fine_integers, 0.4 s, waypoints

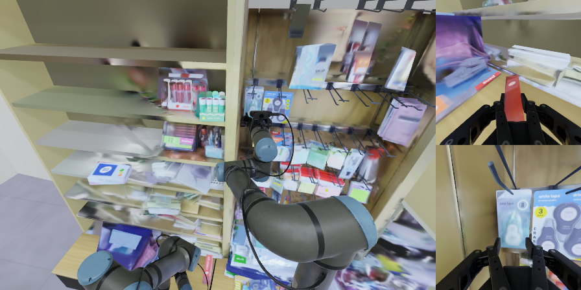R 673 -157 1142, 96 27 0, 27 -96 0, 57. L 411 245 50, 69 55 -48, 63 -78 1, 39. Camera -254 -230 1586, 80 21 -56, 26 -97 0
67305,-15677,114163,-20770,-2863,-20726,5742,41088,24455,4964,-23031,-8252,-13811,3911

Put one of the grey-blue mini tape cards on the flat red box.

70463,-14853,114222,-20794,-2877,-20714,5365,40907,24461,2024,-23048,-8237,-13794,596
